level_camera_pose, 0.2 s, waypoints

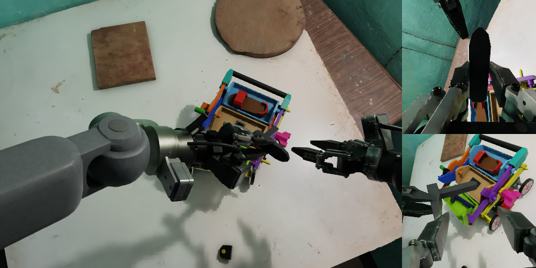R 198 665 211, -64 64 42, 77 51 39, 60. L 124 660 209, 84 51 19, -34 76 -56, 24. Camera 922, 0 94 33, 100 0 0
R549666303436564542577551539060 L531665302584551519466576444024

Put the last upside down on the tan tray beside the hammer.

R550666303436564542577551539060 L530664307578561514461565435000
